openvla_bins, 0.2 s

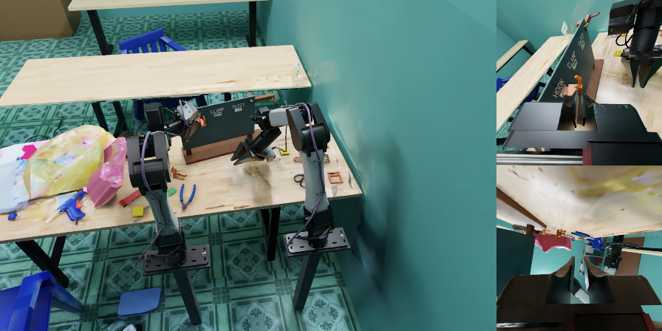R -46 -18 1245, -65 64 41, 44 76 -49, 19. L -185 -152 1212, 74 -37 56, 58 78 -25, 7. Camera 974, 0 -70 -72

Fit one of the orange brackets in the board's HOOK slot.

128 128 128 128 128 128 58 123 121 127 130 129 134 0
